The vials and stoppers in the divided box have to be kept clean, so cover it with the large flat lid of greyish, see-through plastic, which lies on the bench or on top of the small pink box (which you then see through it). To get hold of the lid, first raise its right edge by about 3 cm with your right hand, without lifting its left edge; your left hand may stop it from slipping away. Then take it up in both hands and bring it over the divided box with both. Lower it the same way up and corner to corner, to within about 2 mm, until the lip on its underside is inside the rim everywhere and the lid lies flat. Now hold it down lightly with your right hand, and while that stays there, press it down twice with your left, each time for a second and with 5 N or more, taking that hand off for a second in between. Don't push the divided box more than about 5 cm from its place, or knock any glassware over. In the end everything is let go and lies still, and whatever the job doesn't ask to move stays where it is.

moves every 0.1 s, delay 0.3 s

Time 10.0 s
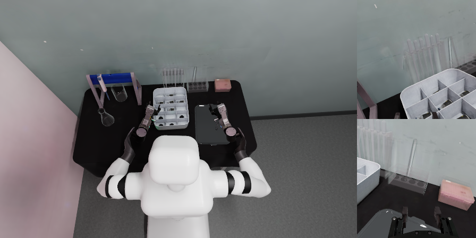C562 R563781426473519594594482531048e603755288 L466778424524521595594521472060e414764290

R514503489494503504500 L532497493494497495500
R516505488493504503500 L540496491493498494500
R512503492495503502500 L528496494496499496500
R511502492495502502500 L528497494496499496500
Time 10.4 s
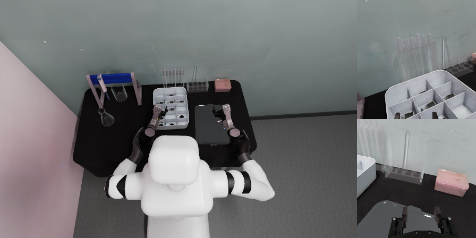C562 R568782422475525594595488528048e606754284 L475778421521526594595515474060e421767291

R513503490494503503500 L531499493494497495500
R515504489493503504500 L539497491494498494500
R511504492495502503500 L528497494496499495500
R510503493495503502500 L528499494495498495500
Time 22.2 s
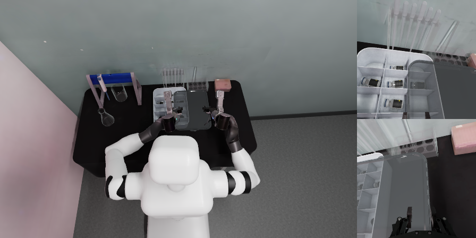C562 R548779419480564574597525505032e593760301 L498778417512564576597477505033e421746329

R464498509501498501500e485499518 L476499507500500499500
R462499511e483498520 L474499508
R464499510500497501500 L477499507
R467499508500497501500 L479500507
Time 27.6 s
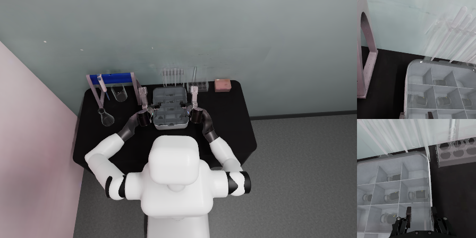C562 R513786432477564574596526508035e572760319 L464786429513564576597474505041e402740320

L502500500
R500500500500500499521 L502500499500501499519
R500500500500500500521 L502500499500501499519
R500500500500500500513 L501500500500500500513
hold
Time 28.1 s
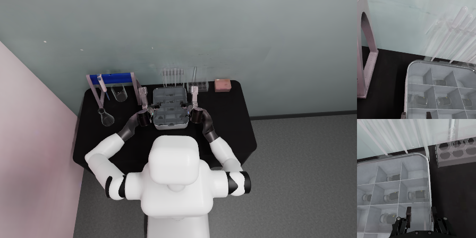C562 R513786432477564574596526508038e572760319 L464786429513564576597474506041e402740320

hold
hold
hold
hold
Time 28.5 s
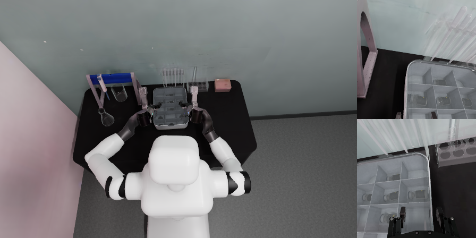C562 R513786432477564573596526508055e572760319 L464786429513564576596474505056e402740320

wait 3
R500502500
R500505500
R501507499
R501507498
R501505499 L500502500
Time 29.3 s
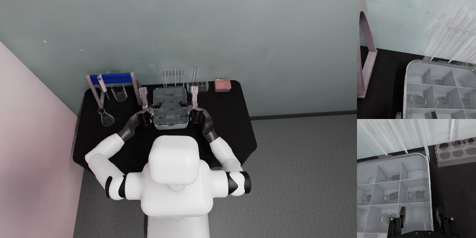C562 R513786432477564574596526508055e572760319 L464786429513564576596474505056e402740320

R500503499 L500505500
R500503499 L499507499
R500503499 L499509498
R500502499 L498509498
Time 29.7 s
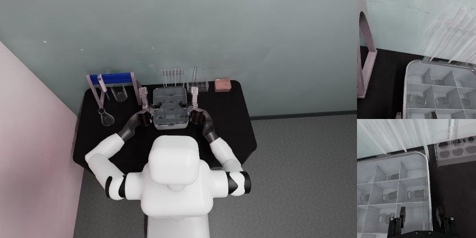C562 R513788432477563574596526508055e573760318 L464786429513563576596474505056e402741320

R500502499 L498508498
R500502499 L498510496
R500502499 L497512495
R500502499 L497511495
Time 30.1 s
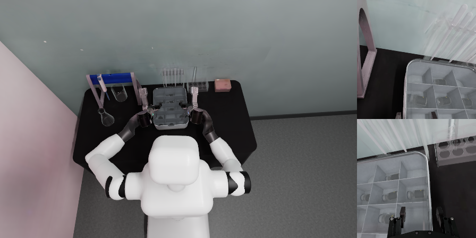C562 R513788432477563574596526508055e573760318 L464788429513563577596474505056e402741320

R500502499 L498511495
R500502499 L498511495
R500502499 L497511495
R500502499 L497511495
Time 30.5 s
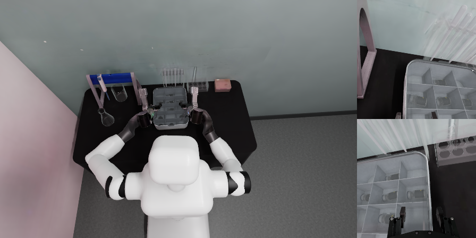C562 R513788432477563574596526508055e573760318 L464788430514562577596473505057e402741319

R500502499 L498511495
L498511495
L498511495
L497511495
L497511495
L498511495
L498511495
L498511495
L497511495
L499502497
L500494499
L500489499
L501485500
L500489501
L498495501
L498499500
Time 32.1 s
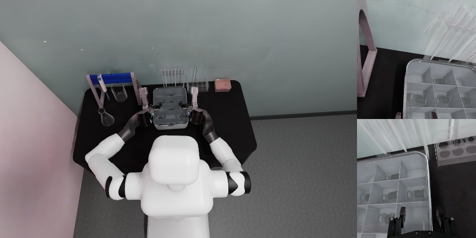C562 R513788432477563574596526508055e573760318 L464786429513564576597474505057e402740320

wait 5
L500502500
L500504500
L500509500
L500512500
L501511499
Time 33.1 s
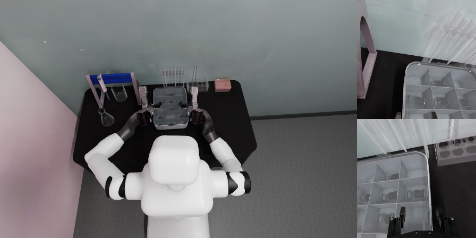C562 R513788432477563574596526508055e573760318 L464784429513564576596474505057e401740320

L501509498
L501509498
L500510497
L500508498
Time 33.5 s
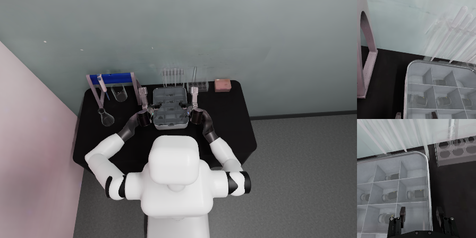C562 R513788432477563574596526508055e573760318 L464787429513563576596474505057e402740320

L500510497
L499512496
L499512496
L499511495
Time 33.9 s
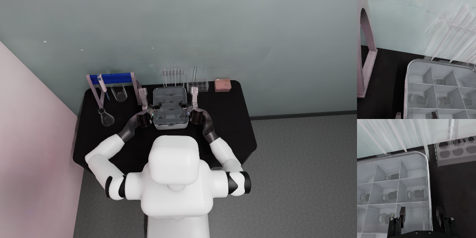C562 R513788432477563574596526508055e573760318 L464788429513563577596474505057e402741320

L499511495
L499511495
L499511495
L499511495
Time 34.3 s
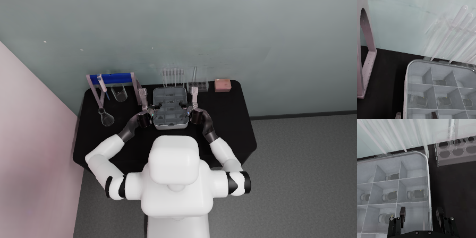C562 R513788432477563574596526508055e573760318 L464788430513562577596473505057e402741319

L499511495
L499511495
L499511495
L499511495
L499511495
L499511495
L499511495
L499511495
R500501500 L500501497
R500500501 L502492499
R500486502 L502475495
R500473503 L502459493
R499457496 L501456488
R498448487 L502460483
R498454487503500502500 L502470487
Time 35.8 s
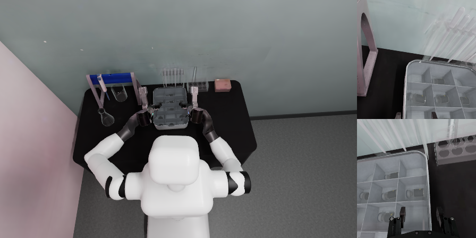C562 R514788432477565573597525508055e572760319 L464785428513565575597474506057e401740320

R498464491 L502476493
R498479496 L500488497
R498489500 L500495500
R499494501
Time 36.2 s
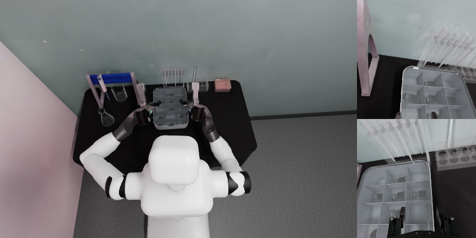C562 R514771427478565573597524508055e570760319 L464768422513564576596474505057e397736319

R499494501
R499494501
R499494502
R499494502
R499496501
R499496501
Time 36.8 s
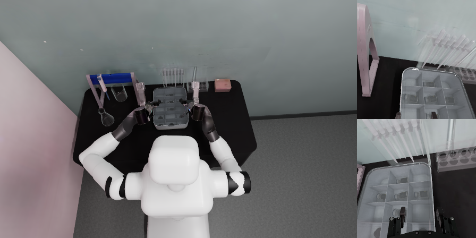C562 R514768426478564573597524508055e570761319 L464766422513564576596474505057e397735319

R499496501
R499496501
R499496501
R499496501
R499497501
R499498501
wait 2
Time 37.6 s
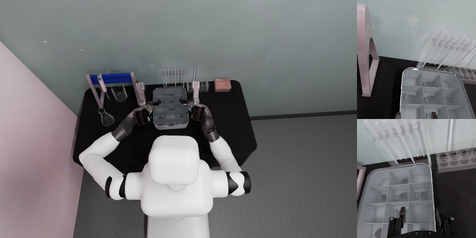C562 R514767426477564574597525508055e569760319 L464766422513564576596474505057e397735319

hold
hold
hold
hold
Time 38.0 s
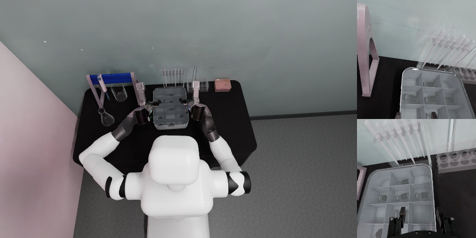C562 R514767427477563574596525508055e569760319 L464766422513564576596474505057e397735319

hold
hold
hold
hold
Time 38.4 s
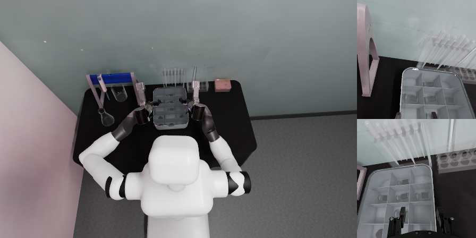C562 R514767427477563574596525508055e569760319 L464766422513564576596474505057e397735319

hold
hold
hold
hold
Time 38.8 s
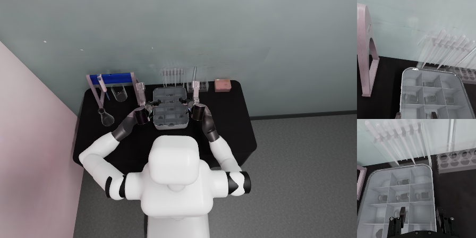C562 R514767427477563574596525508055e569760319 L464766422513564576596474505057e397735319

done
